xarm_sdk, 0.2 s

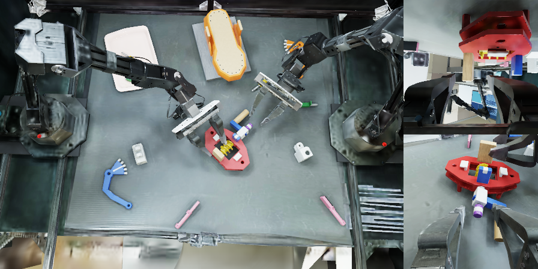R 23 -141 65, -75 58 -32, 57 81 14, 35. L -73 -21 82, -68 -54 -49, 64 -77 -4, 45. Camera -284 22 937, 28 0 -96, 2 -100 1
right.set_servo_cartesian([23.4, -141.4, 64.7, 156.7, -69.6, 167.0])
right.set_gripper_position(424)
left.set_servo_cartesian([-73.0, -20.7, 82.4, -175.0, 60.2, 44.2])
left.set_gripper_position(554)

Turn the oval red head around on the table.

right.set_servo_cartesian([15.6, -130.0, 75.4, 151.2, -63.7, 181.5])
right.set_gripper_position(429)
left.set_servo_cartesian([-48.8, -1.9, 105.1, -176.6, 60.6, 42.6])
left.set_gripper_position(557)
